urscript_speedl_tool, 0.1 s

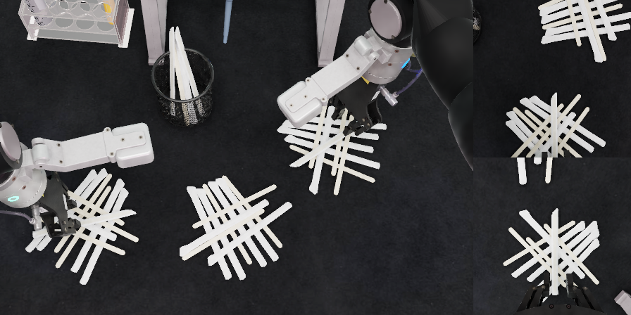R 173 801 386, -12 99 -9, -57 0 82, 22. L -212 803 242, 15 99 4, 24 0 -97, 22. Camera 855, 2 93 38, 100 -2 0

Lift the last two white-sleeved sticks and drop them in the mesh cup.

speedl(in_tool([0.028, -0.008, 0.026, -0.04, -0.11, 0.09]), a=5) # right
rq_move(176) # right
speedl(in_tool([0.018, -0.016, 0.020, 0.00, -0.17, -0.01]), a=5) # left
rq_move(176) # left
